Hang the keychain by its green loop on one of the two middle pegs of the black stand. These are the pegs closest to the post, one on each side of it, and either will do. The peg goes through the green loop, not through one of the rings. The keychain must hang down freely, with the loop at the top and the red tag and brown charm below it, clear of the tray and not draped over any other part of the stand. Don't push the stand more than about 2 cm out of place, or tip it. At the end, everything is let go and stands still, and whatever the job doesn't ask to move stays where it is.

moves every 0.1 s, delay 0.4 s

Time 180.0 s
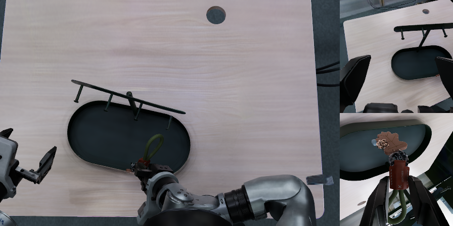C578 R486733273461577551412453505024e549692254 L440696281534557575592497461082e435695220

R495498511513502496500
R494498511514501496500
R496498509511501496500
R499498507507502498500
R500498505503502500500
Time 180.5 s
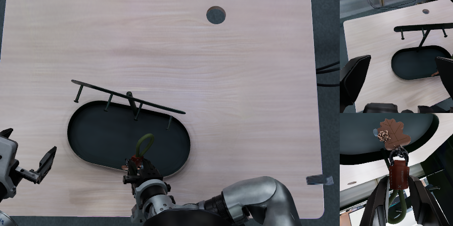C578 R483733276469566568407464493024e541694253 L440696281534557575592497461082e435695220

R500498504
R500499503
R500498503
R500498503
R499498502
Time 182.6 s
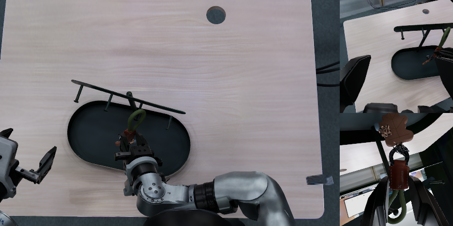C578 R480731290471558576406468489024e536691255 L440696281534557575592497461082e435695220

R506506507511500490500
R505504506508500493500
R505503506508500493500
R505504506509500492500
R505504506510500491500
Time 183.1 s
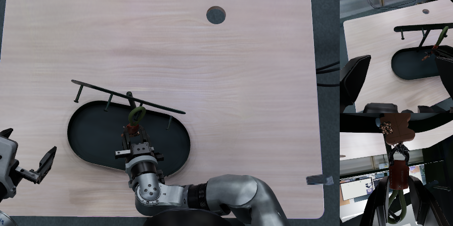C578 R481733293478549584403482485024e533692254 L440696281534557575592497461082e435695220

R506503507509500492500
R504502505506500495500
R502501502503500497500
hold
hold
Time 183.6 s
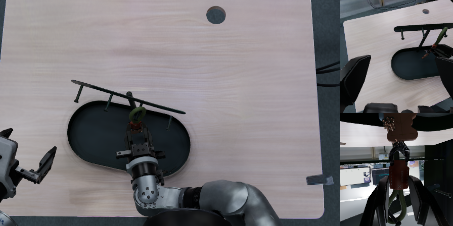C578 R483735295483540590402494484024e530694251 L440696281534557575592497461082e435695220

hold
hold
hold
hold
hold
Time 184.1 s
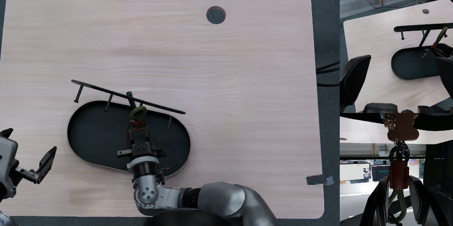C578 R483735296484538591401497484024e529694250 L440696281534557575592497461082e435695220

hold
R500499501500500500523
R500499501500500500523
R500500500500500500514
hold
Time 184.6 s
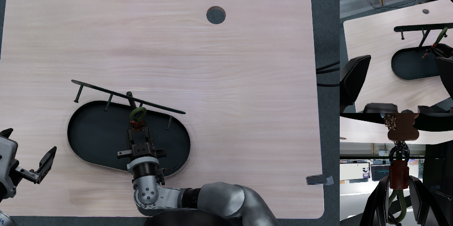C578 R483735296484538591401498483024e529694250 L440696281534557575592497461082e435695220

hold
hold
hold
R500500494496500503500
R500499487493500506500
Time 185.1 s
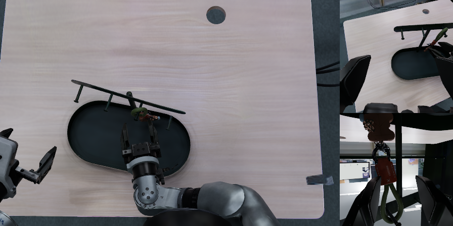C578 R483735296483537591401498483045e529694250 L440696281534557575592497461082e435695220

R498497481489500510500
R496495479487500512500
R497489477486500513500
R496483476486500513500
R495476475485501514500e510486514
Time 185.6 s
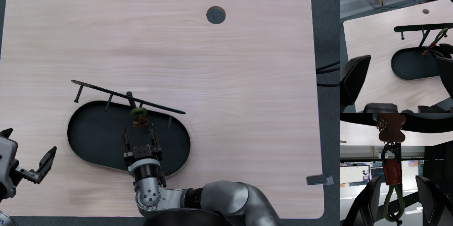C578 R483735293482541589402494483045e531694251 L440696281534557575592497461082e435695220

R495473474485500514500e508486513
R497482482489501510500
R499492490494501505500
R498496498498501503500
R499497500
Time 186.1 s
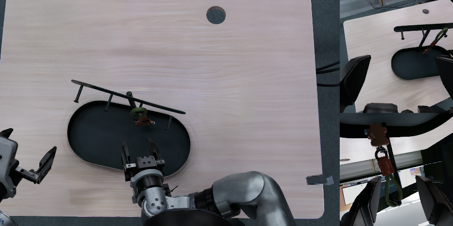C578 R483729284474554580404475486045e536691256 L440696281534557575592497461082e435695220

R499497501
R499497501
R499498501
hold
hold
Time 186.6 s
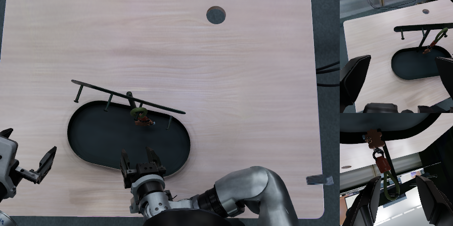C578 R483726280471559576406469489045e537689257 L440696281534557575592497461082e435695220

hold
hold
hold
hold
hold
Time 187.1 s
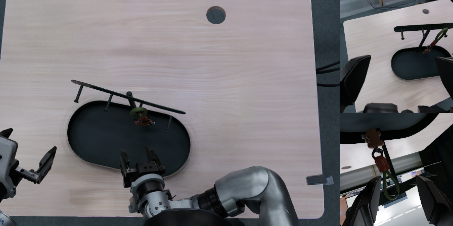C578 R483726281471559576406468489045e538689257 L440696281534557575592497461082e435695220

hold
hold
hold
hold
hold
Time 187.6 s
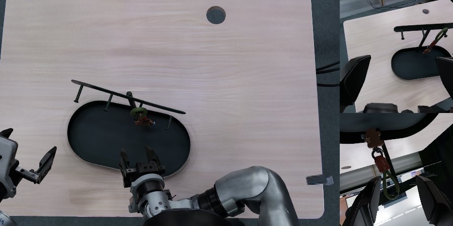C578 R483726281471559576406467489045e538689257 L440696281534557575592497461082e435695220

hold
hold
hold
hold
hold
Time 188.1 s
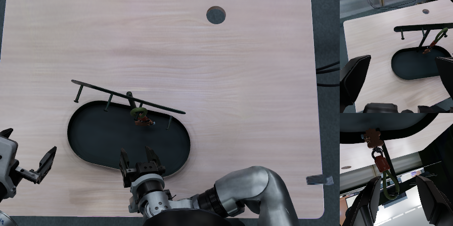C578 R483726281471559576406467489045e538689257 L440696281534557575592497461082e435695220

done
